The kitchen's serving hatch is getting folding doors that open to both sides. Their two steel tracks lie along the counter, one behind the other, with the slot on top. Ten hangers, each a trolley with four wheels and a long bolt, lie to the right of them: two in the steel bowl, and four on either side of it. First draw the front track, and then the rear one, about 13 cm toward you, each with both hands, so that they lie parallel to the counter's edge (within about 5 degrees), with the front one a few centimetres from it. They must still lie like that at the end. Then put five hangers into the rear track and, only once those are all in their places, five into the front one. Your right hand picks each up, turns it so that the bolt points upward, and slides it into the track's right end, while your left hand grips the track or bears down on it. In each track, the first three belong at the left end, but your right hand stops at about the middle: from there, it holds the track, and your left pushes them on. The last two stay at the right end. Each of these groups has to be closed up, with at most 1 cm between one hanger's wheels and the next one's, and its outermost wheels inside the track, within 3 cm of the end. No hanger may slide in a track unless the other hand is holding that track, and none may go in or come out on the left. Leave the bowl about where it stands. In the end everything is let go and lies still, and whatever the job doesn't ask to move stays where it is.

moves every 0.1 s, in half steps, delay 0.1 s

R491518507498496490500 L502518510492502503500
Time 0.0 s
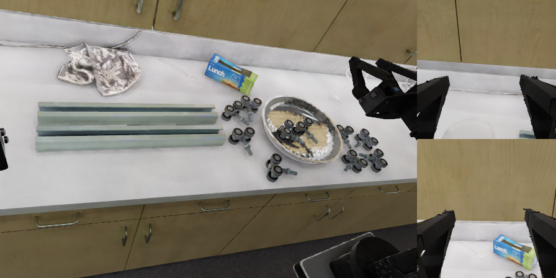C548 R585557364470491595595500530065 L444558305457493590590505543065

R482538512493494482500 L504538521485506505500
R461580525486484461476 L513578547469516513476
R445612533481476448476 L518608564455524518476
R428634537476466438486 L534626584446538525486
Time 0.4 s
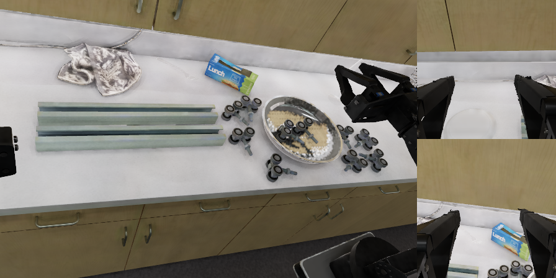C548 R581566367463502593592487537049 L445567310462503592592515537049

R422644536474460437500 L545628595445550527500
R417640537476452440500 L553616607451562529500
R417636537476446444500 L557606613454568531500
R422636536477444451500 L557608613460572529500
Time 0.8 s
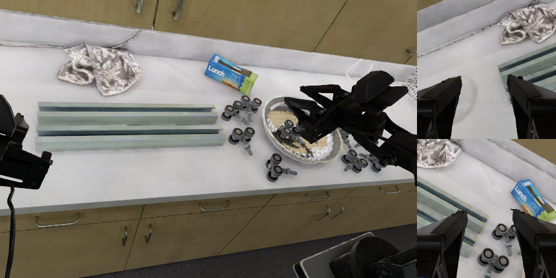C548 R568593372448534579569463562042 L453592325489532594593536499042

R424640537478442454500 L553610611463574526500
R427640539482440460500 L543618603465574522500
R434642539483440463500 L535622597467574523500
R443644543486442466500 L517628588470570524500
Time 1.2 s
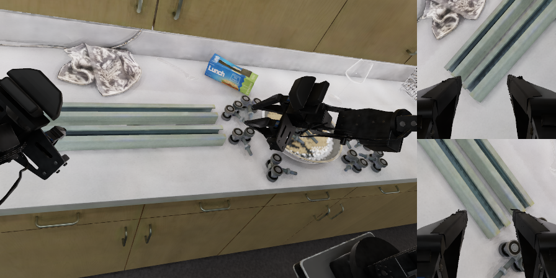C548 R556620378439561551531459586042 L462615343523556580576541450042

R449642550488442467500 L504634582472566525500
R458636554493444471500 L487636577476560525500
R465628557498448473500 L476632577480554526500
R476590546501460481500 L468612571485542524500
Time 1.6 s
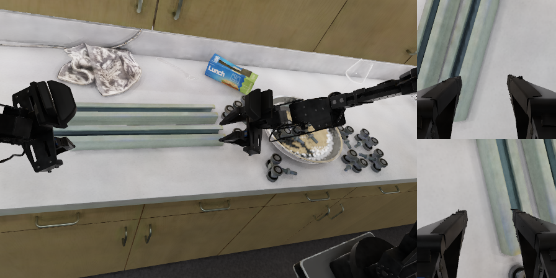C548 R548648385441577523491465593042 L463642355542573554543536417042

R484554539503472488500 L466588566493532523500
R488516528504486495500 L474542552500520515500
R493492521506496500500 L479508539505508509500
R494480515 L486482529507502505500
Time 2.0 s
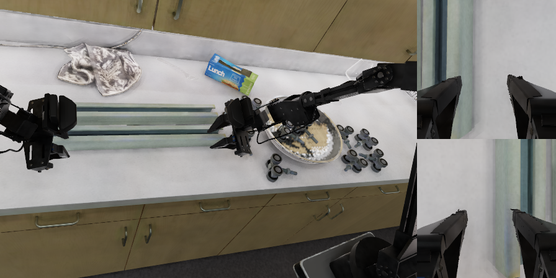C548 R546661389444582513473467591042 L459661362543581539523533408042

R494478515 L491476522506498502500
R494476515 L493470521506498502500
R495478513 L491470520506496502500
R495480511 L493468521506496500500
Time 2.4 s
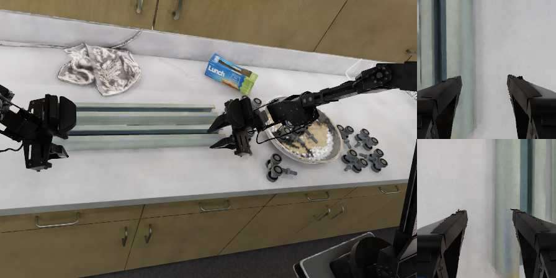C548 R546661390444582513473467591042 L458662362543582539521532408042

R497480512 L494470519506496500500
R496482509 L495472517506498500500
R498488506 L496474516506498500500
R498494504 L495478511
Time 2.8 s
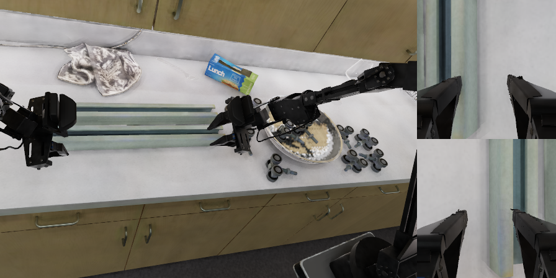C548 R545659391443581515474465590042 L458661364542581540522533408042

L497484507
L497492503
L496496500
hold
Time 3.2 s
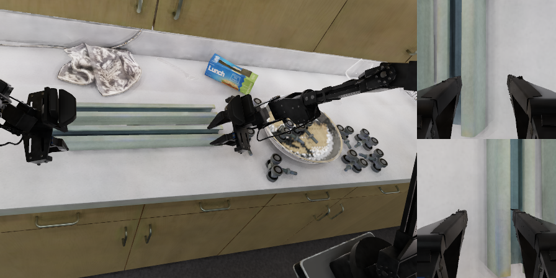C548 R545658391443581515474465590042 L458658365542581541523535409042

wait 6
R500510504 L498510504
R501518509 L500518511
R499536517 L494530524
R501556518496502498500 L494552526
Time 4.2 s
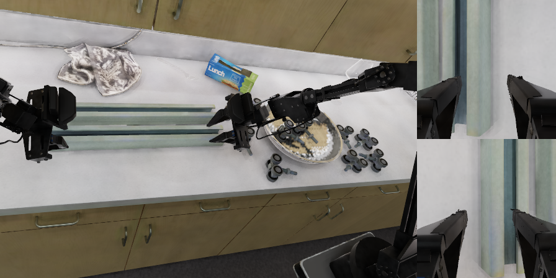C548 R544658393443580517474463589042 L457658367541580543522537410042

R504560521496504498500 L494558524
R505558519496504498500 L496556520
R506544511 L499540513
R511532505 L500530504
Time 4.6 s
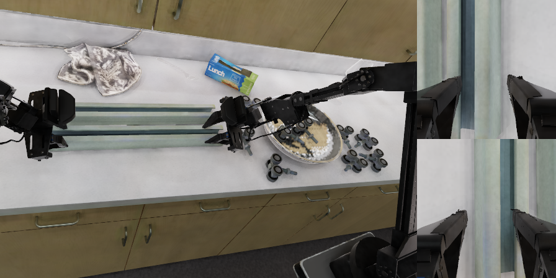C548 R543665397443581517474463589042 L455664372541580543522537410042

R511522500 L504520500
R512518498 L506520496
R510516498 L506518496
R510518496 L504518495
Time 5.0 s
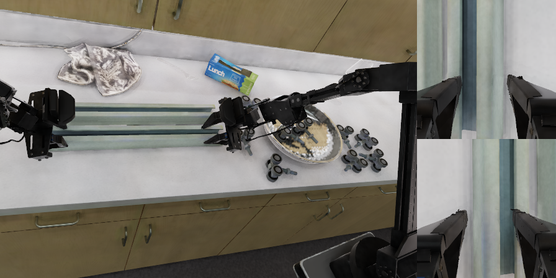C548 R543666398443580517475463589042 L455666372541580543522537410042

R510518496 L506512496
R508512497 L504508500
R505508498 L503506499
hold
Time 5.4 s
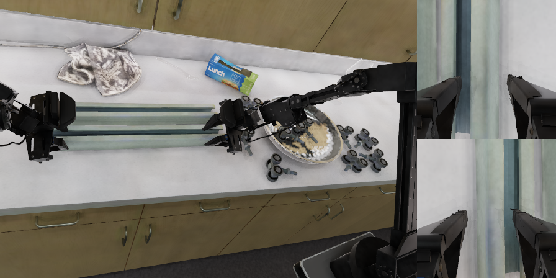C548 R544668397444581516475465590042 L455667372542581542522535409042

hold
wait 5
R499502502 L499502502
R499510502 L498510504
R498522506 L497520507
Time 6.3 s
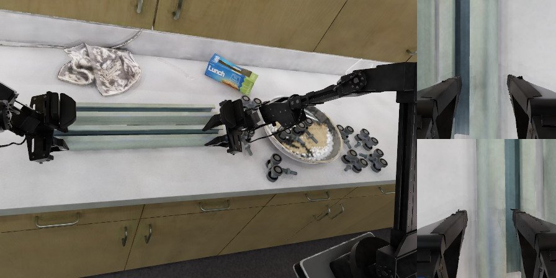C548 R544669397444581516475465590042 L456668372542581542522535409042

R495530511 L498528510
R498530510498502499481 L496530509499498502481
R498528510500500500481 L498528510499498502481
R500518506500500500489 L499516508500500500490
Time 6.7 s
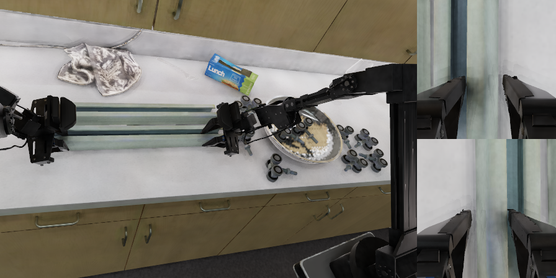C548 R544673399443581516475465590029 L455672374541581542523535409029

R502516496 L502512501
R504508486494500498500 L503510488494500500500
R506508474491500496500 L505508478492500499500
R512506457485500494495 L509504463486502498495
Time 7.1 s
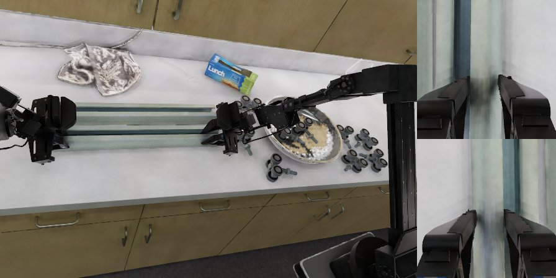C548 R544674400443581516476465591024 L455673374542581542523535409025

R514502441481500494495 L512500446480502496495
R518498427477500493494 L515498433476504494494
R516496420474500494504 L515494428476504494505
R516494420474500494500 L515492428474504494500
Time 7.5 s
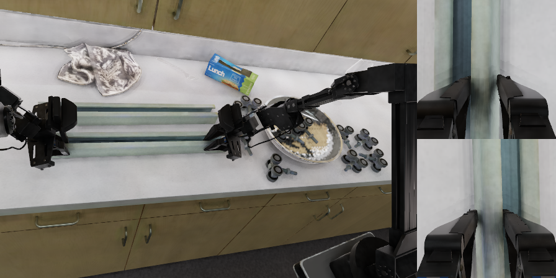C548 R546674392446584508477475594022 L457673367544584533523525406022

R515492417474500494500 L513492427474502494500
R515492419477500493504 L513492427474502494504
R513492419477498493500 L512492429476502494500
R510492424478498495500 L511490433478502495500
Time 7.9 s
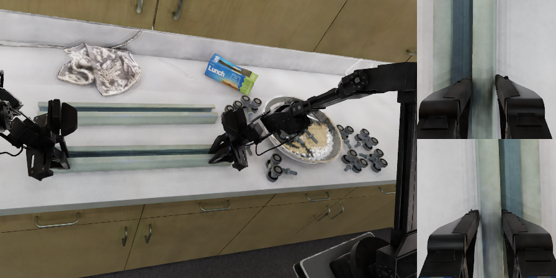C548 R550674380449586497478490597019 L460672356548586520522510403019

R510492426478498495500 L508492434478502495500
R507492438483498495500 L506490444482502497500
R507492447484498496500 L503490456486502496500
R504492460490498498500 L500490470490500498500
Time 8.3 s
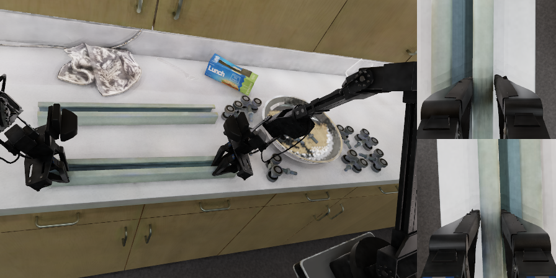C548 R552673370451587487479502598018 L463672347550586509521498402017

R500492474494498500500 L499490478494500498500
R498492484498498499514 L497490486496500498514
R497492486498498499509 L498490488498500499509
R497494488 L495490491500500500505
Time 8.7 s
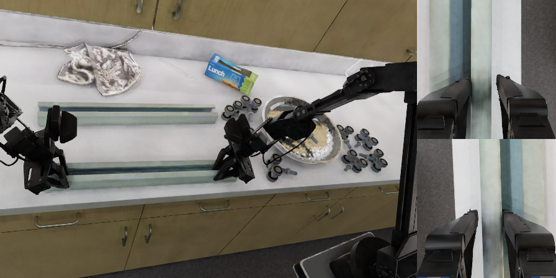C548 R553673367452586485478505598025 L463672345551586506521494402025

R498494490 L494490493
R497492492 L493490495
R499494493 L493490495
R500492496 L494488498
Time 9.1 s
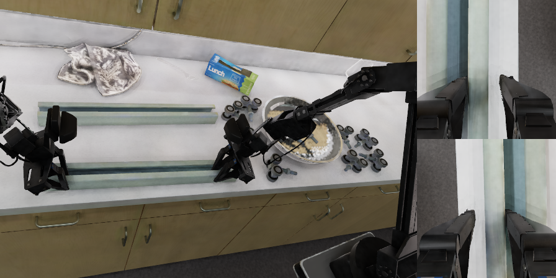C548 R552673366452586484478506597027 L463672344551586505521494402027

R499490497 L496486500
R499474502 L497472501
R498460506 L498458504
R493454523506498502500 L494454524510500502500
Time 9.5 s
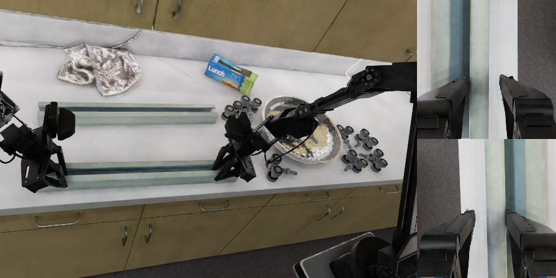C548 R552670366452586484478506597027 L462668344551586506521494402027

R488456543510498502500 L491458542520500504500
R481470577518498503514 L483476577539498510524
R476480609526498506515 L475488605553496514524
R473492625527498507509 L471496625560494517514
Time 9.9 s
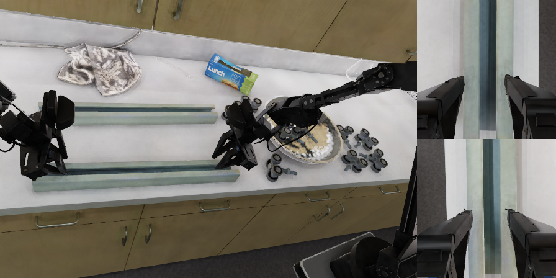C548 R550663374451586489476499597036 L460663353548585519521510403043

R472502627527496507500 L470500633565492516500
R473506630527498507500 L470510626561492515500
R476504633530498506500 L473514621557492513500
R478504630530498506500 L482514594544492510500
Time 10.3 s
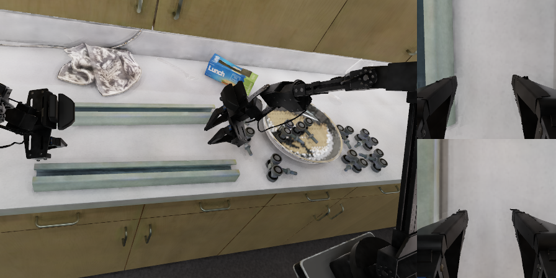C548 R544661395447585501474482595041 L454662375538576553519549415051

R478504625528498505500 L488512571532492507500
R485504598522500505500 L498510540516494503500
R491502572516502504500 L506510522507496499500
R499504543510502502500 L507510509
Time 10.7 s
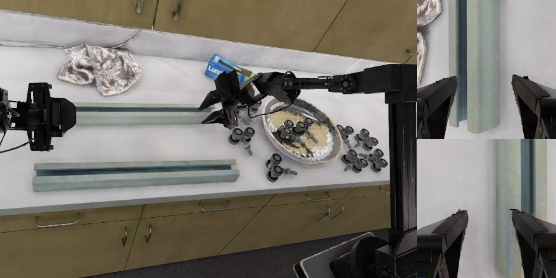C548 R539661413444582512473468591041 L451663385533567567519565426051

R504504528 L510510507
R506504518 L508510506
R505502515 L511510505
R505500515 L507508503
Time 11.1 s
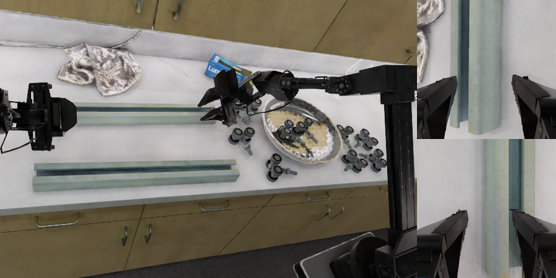C548 R539661415444582514473466590041 L451663386533566568520565427051

R505502515 L506504502
R504502510
R503502508
hold
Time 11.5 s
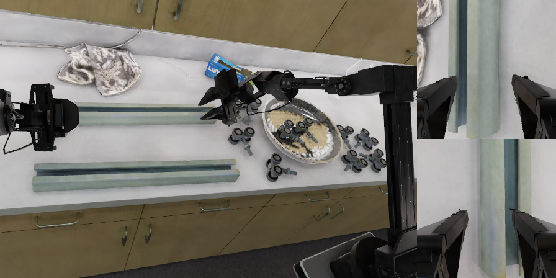C548 R539662417444581515474465590041 L452664386533566567520565427051

hold
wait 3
R498508504 L497508507
R500520506 L495516513
R500532511 L493526523
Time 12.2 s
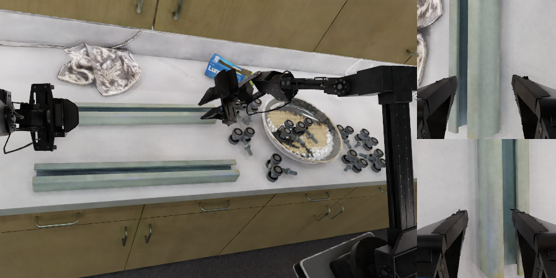C548 R539662417444581516474465590041 L452665387533566568519565427051

R501540513 L495534526
R502532510 L498526521
R501520507 L501516513
R502508505 L501504507
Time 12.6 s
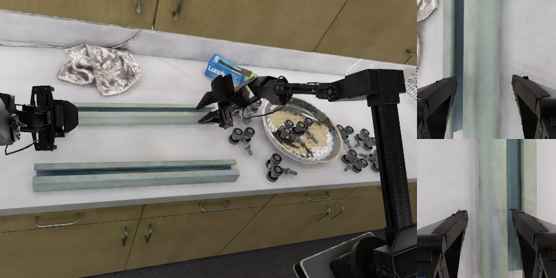C548 R539668419444581515474465590041 L450669390532566568520565427051

R503502503 L503500503
L504498502
L504500502
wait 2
L504498502
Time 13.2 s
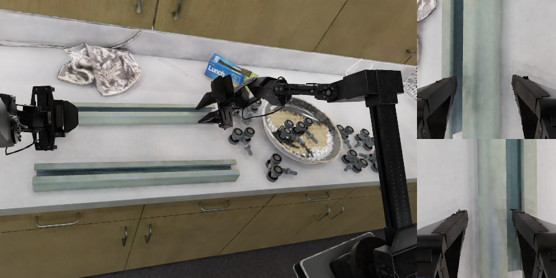C548 R539669419444581515474465590041 L450670391533566567520565427051

hold
hold
hold
hold
hold
hold
hold
L497498501
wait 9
R497498501
R498502504 L499504502
R498508506 L497506507
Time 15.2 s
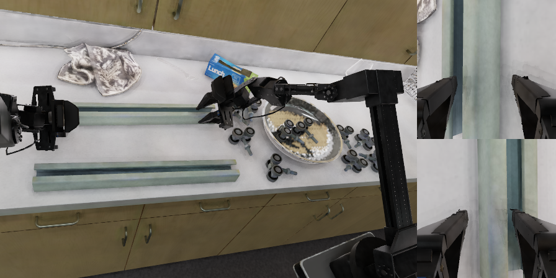C548 R539669419444581515474465590041 L451670391533566567520565427051

R496520509 L496518514
R495534511 L495528517
R496538509498500499482 L496528516500502500482
R499540508498500499482 L497524516500502500482
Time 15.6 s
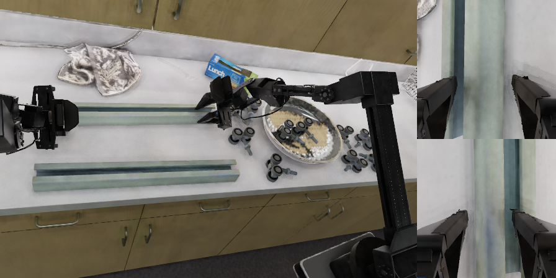C548 R539671421444581516474464590037 L450673394533566568520565427047

R498530504497500501489 L499518508498502499489
R501522498 L502516501
R502516486492500499500 L504516486494502500500
R504514476490500498500 L506512476490502498500
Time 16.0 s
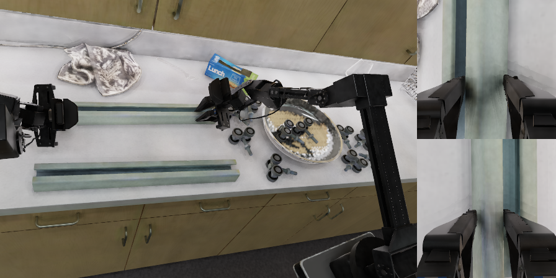C548 R538673422443581516474464590024 L449674396533566568520566427034

R510512456484500496500 L513512460484502496500
R510508439479502493500 L514510447480502496500
R513502427474502494494 L515508435476504494494
R512496425474500494494 L518510427473506493494
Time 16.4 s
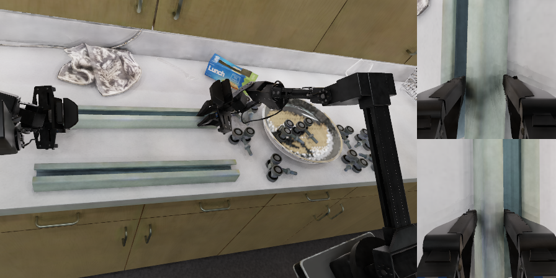C548 R541674417445583511476472593023 L451673392535569563521560423033

R512496420474500494494 L519508425473506493495
R511496422476500494495 L517506425473504493500
R509496423476500494494 L516506422472504495495
R509494423476500494505 L512502425474504494500
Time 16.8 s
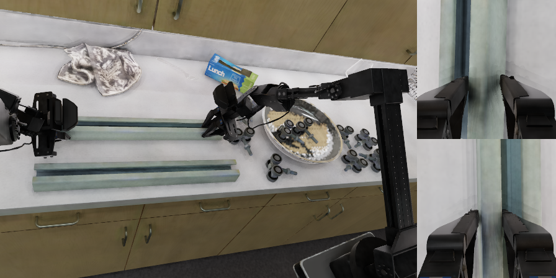C548 R544674404448586500477487596020 L454673382539576552521548415028

R508496425476500494500 L511502429476504494504
R506494429478500495500 L510502430476504494500
R502494440483498495500 L508502440478504495500
R502496449484498496500 L504502450482502497500
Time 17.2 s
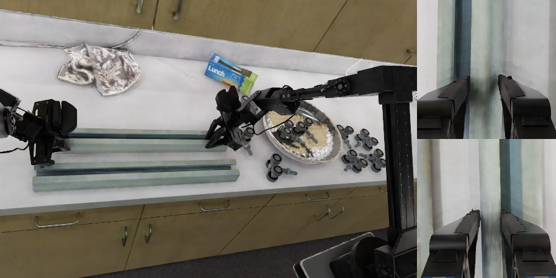C548 R547673393451587489478500598017 L456673372543581541520535409024

R497496466490498498500 L500500463488502497500
R495498476494498500500 L500500474492502499500
R493498486496498498514 L497500481496500498514
R493498486496498500509 L495500485498500499510
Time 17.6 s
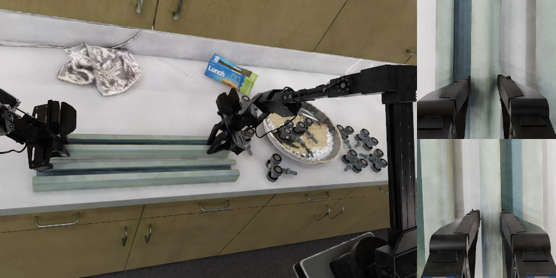C548 R548673389452587485479505598020 L457673368544582536520530407026

R491496490 L495498487
R492496494 L495496491
R494498493 L494494493
R494500493 L492496494
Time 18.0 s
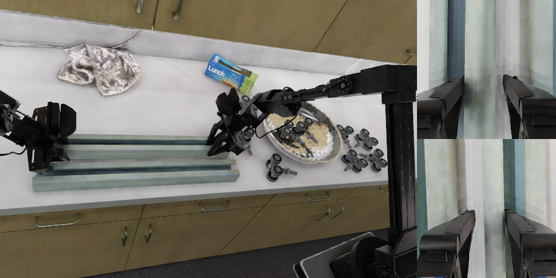C548 R548673388452586484478506597027 L457673366544583535520529406034

R495494496 L493492495
R496488498 L498490495
R496472498 L500474489
R497458503 L505458489
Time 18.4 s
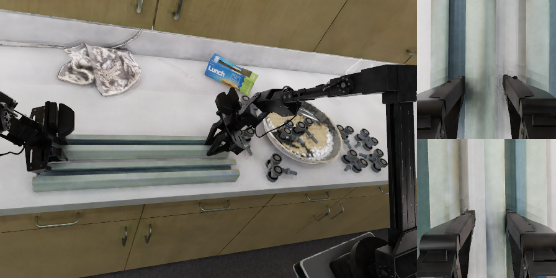C548 R547672388452586483478506597027 L457672365544583535520529406034

R479442498494516508500 L526444489503490488506
R466436488489532517500 L550438489505480474506
R446436484477560529538 L572440494510460456500
R431436484467580538538 L584442501514444447500
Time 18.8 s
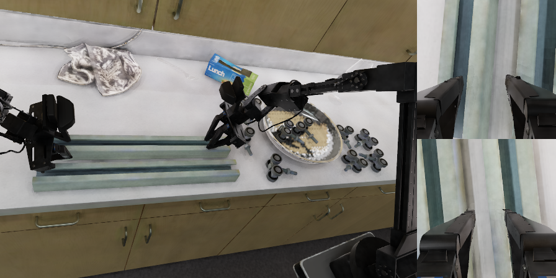C548 R543662386444582486490510599033 L461663363549577541531528409039

R438440498461596540525 L570456508514430447500
R449442507459600541506 L554466510510422450500
R475450524458604539500 L519484510505416458500
R492456535457606536500 L492498508501414466500
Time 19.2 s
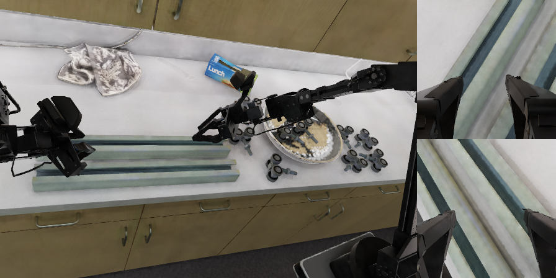C548 R532651385424565507538536585064 L471655364546558567572520433039

R517468542454608533500 L460514503498410475500
R535478545453608530500 L444524498495410481500
R557490546454606531500 L434528496494412484500
R570498540455606529500 L427532493492414488500
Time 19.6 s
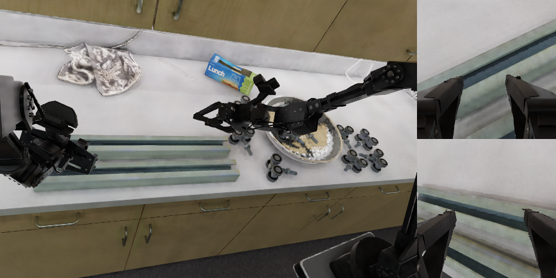C548 R534644393427555540568565534064 L463656366512554583598508481039

R584508531454606531500 L439532490493432491500
R592516524453606530500 L458534487493450491500
R601524512454606531500 L483530489493474495500
R607530504456606531500 L500524496496490498500
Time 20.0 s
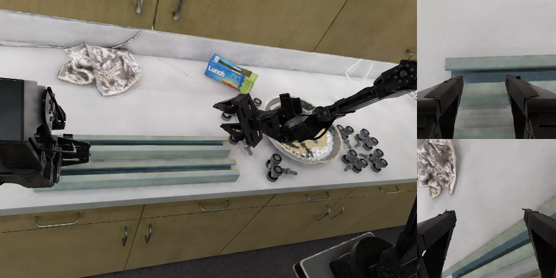C548 R549644400452558565555578471064 L452658365482556581598503520039

R603534492457606534500 L510518502
R603538483458606537500 L514518504
R592542472460604538500 L512516503
R587544463461604540500 L514516504
